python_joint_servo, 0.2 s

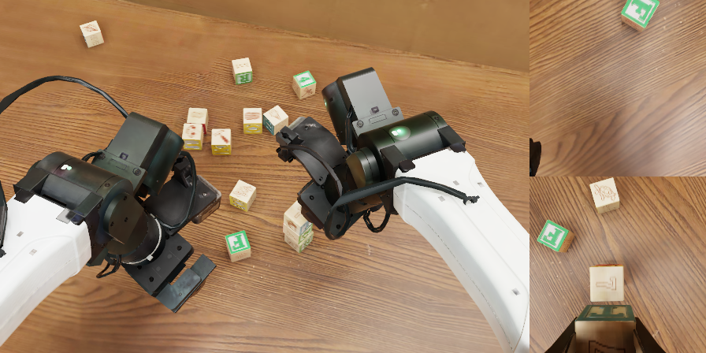R joints 34 111 95 -54 -11 -24, 359 24 141, 18 34 -92, 87 -50 -2, 29. L joints -11 74 57 -60 3 16, 249 189 136, 21 -11 -97, -48 -88 0, 97. Camera 2 10 819, 49 11 -87, 23 -97 0
right.servo_j([0.586, 1.945, 1.662, -0.951, -0.190, -0.418])
right.gripper.move(0.029)
left.servo_j([-0.196, 1.297, 1.000, -1.049, 0.060, 0.282])
left.gripper.move(0.097)

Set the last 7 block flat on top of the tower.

right.servo_j([0.588, 1.927, 1.665, -0.954, -0.185, -0.415])
right.gripper.move(0.018)
left.servo_j([-0.192, 1.288, 0.999, -1.048, 0.066, 0.290])
left.gripper.move(0.098)
